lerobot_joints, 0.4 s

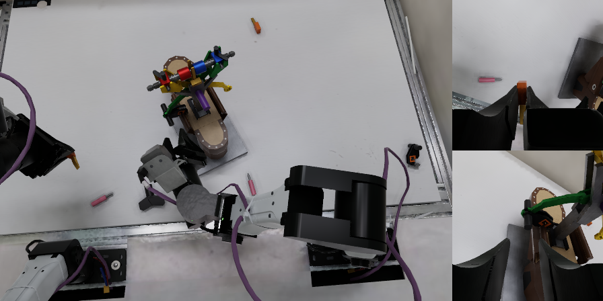R joints 77 110 44 67 56 -26, 244 71 138, 94 35 2, 31 -86 41, 36. L joints 1 54 56 -59 1 -41, 217 283 178, 54 -1 -84, 56 -74 37, 11. Camera -30 -28 804, 33 -1 -94, -7 -100 -1
{"right_j1.pos": 76.5, "right_j2.pos": 110.0, "right_j3.pos": 44.4, "right_j4.pos": 67.3, "right_j5.pos": 56.4, "right_j6.pos": -25.8, "right_grip.pos": 42, "left_j1.pos": 1.5, "left_j2.pos": 54.1, "left_j3.pos": 55.7, "left_j4.pos": -59.0, "left_j5.pos": 1.2, "left_j6.pos": -41.3, "left_grip.pos": 12}

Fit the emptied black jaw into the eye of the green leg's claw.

{"right_j1.pos": 76.5, "right_j2.pos": 110.0, "right_j3.pos": 44.4, "right_j4.pos": 67.3, "right_j5.pos": 56.4, "right_j6.pos": -25.8, "right_grip.pos": 42, "left_j1.pos": 2.3, "left_j2.pos": 60.7, "left_j3.pos": 40.4, "left_j4.pos": -39.6, "left_j5.pos": -26.1, "left_j6.pos": -46.2, "left_grip.pos": 0}
